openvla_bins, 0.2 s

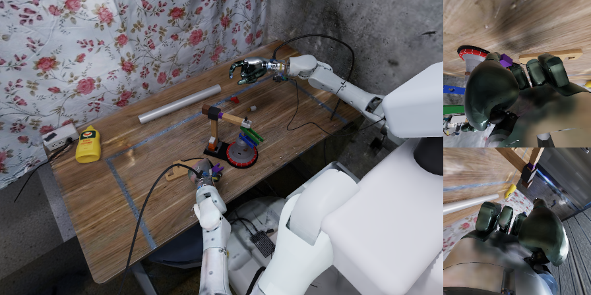R 55 -267 1059, -74 55 -38, 67 58 -46, 35, tips 41 -134 244, 42 -180 244, 37 -138 147, 59 -137 142, 72 -143 123. L -23 94 1097, 36 22 91, -70 -58 42, 27, tips -32 153 230, -31 192 229, -9 153 138, 12 156 132, 27 165 118. Camera 1002, 0 -59 -81

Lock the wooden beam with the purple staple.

128 128 128 128 128 128 97 128 128 128 128 128 128 128 128 128 128 128 128 128 128 128 129 109 114 123 116 151 0 128 128 128 128 128 128 128 128 128 128 128 128 128 128 128
